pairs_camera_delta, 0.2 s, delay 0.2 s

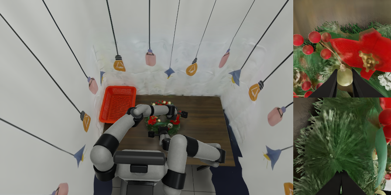R 113 239 1251, -7 -21 98, -1 -98 -21, 0. L 201 148 1262, 19 41 89, -22 90 -37, 20. Camera 1244, -1 -51 -86

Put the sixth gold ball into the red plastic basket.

R: position x=-1 y=+15 z=+4 rotation rx=-2.4 ry=-0.3 rz=-0.3 | L: position x=-7 y=-21 z=-44 rotation rx=+0.2 ry=-0.3 rz=-0.8 grip=-11
